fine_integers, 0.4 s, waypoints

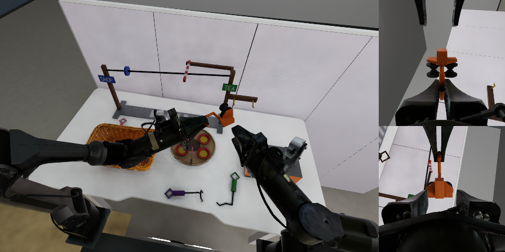R 196 -110 381, 83 56 -8, -4 20 98, 41. L 243 -19 358, 51 -83 20, 3 -21 -98, 6. Camera -95 -26 758, 62 8 -78, 17 -98 3
19556,-11009,38053,7217,17417,14486,4089,24307,-1949,35845,-5635,17001,-21322,637

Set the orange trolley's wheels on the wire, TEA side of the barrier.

23488,-8426,37767,6963,17585,14618,3984,24308,-1949,35848,-5632,17006,-21318,0
